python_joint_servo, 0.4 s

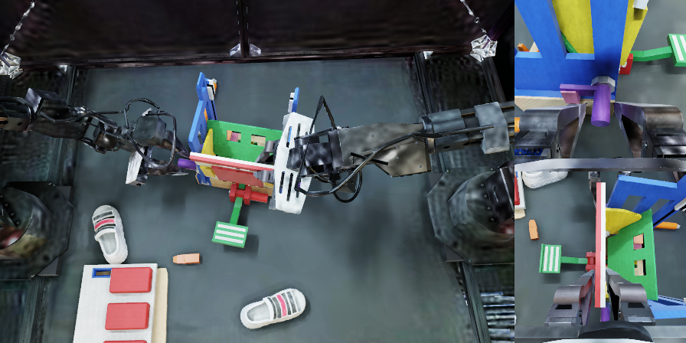R joints 1 -2 16 -21 49 -159, 45 -27 198, 25 45 -85, 96 -21 17, 11. L joints 40 -1 57 80 -36 -43, 119 132 70, -10 -78 -62, -99 15 -2, 27. Camera -231 -17 837, 39 0 -92, -3 -100 -1
right.servo_j([0.018, -0.027, 0.279, -0.362, 0.848, -2.770])
right.gripper.move(0.011)
left.servo_j([0.699, -0.017, 0.996, 1.402, -0.623, -0.752])
left.gripper.move(0.027)

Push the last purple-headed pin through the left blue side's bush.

right.servo_j([-0.062, -0.052, 0.296, -0.234, 0.817, -2.882])
right.gripper.move(0.000)
left.gripper.move(0.028)
